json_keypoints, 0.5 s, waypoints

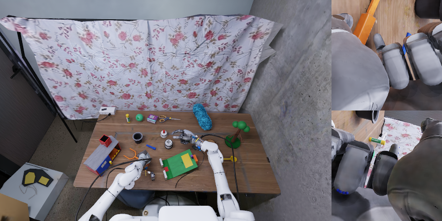R 595 3 218, -20 98 -6, -82 -13 56, 46, tips -61 -140 231, -59 -195 231, -26 -143 131, -7 -150 124, 12 -154 121. L 482 246 47, 32 56 -76, 86 -50 0, 39, tips -56 141 228, -56 190 228, -20 146 129, -1 149 124, 18 153 119. Camera -65 66 1251, 66 -1 -75, 0 -100 0
{"right": {"points": [619.0, -114.7, 224.9, 621.8, 7.0, 199.0, 568.0, -1.7, 236.0], "thumb": [-61.5, -140.2, 231.3], "index": [-58.9, -195.4, 231.2], "middle": [-25.6, -142.5, 130.8], "ring": [-6.9, -150.3, 123.8], "little": [12.2, -154.4, 120.7]}, "left": {"points": [443.4, 179.3, 138.2, 507.6, 231.8, 46.7, 457.0, 261.2, 46.8], "thumb": [-55.8, 140.9, 227.6], "index": [-55.9, 189.6, 227.9], "middle": [-20.4, 145.7, 129.2], "ring": [-1.1, 148.9, 123.6], "little": [18.0, 153.4, 118.6]}}

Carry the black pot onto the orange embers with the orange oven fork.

{"right": {"points": [619.1, -114.5, 225.0, 622.8, 7.4, 198.5, 567.0, -1.7, 237.0], "thumb": [-61.3, -140.8, 231.2], "index": [-58.9, -195.3, 231.2], "middle": [-25.6, -142.5, 130.9], "ring": [-6.9, -150.4, 123.7]}, "left": {"points": [465.6, 181.3, 110.7, 530.6, 233.0, 18.9, 478.2, 263.5, 19.0], "thumb": [-55.6, 141.3, 227.5], "index": [-55.7, 189.0, 227.8]}}
